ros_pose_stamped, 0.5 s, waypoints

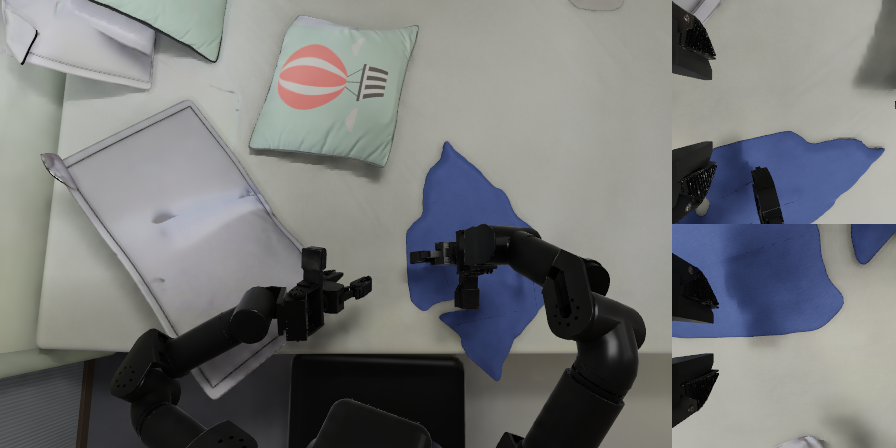R 411 -118 77, -3 44 -90, -1 90 44, 28. L 359 59 167, 37 -40 -84, -16 -91 37, 57. Camera 304 1 1337, 16 9 -98, 2 -100 -8
right_pose: {position: {x: 0.4107, y: -0.1183, z: 0.0768}, orientation: {x: 0.007, y: -0.974, z: -0.224, w: 0.011}}
right_gripper: {position: 0.0279}
left_pose: {position: {x: 0.3586, y: 0.0589, z: 0.1667}, orientation: {x: 0.958, y: -0.041, z: 0.201, w: 0.203}}
left_gripper: {position: 0.0569}

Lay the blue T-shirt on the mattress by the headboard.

right_pose: {position: {x: 0.4170, y: -0.1659, z: 0.1226}, orientation: {x: -0.003, y: -0.975, z: -0.223, w: 0.008}}
right_gripper: {position: 0.0284}
left_pose: {position: {x: 0.3657, y: 0.0349, z: 0.1562}, orientation: {x: 0.960, y: -0.035, z: 0.202, w: 0.193}}
left_gripper: {position: 0.0578}
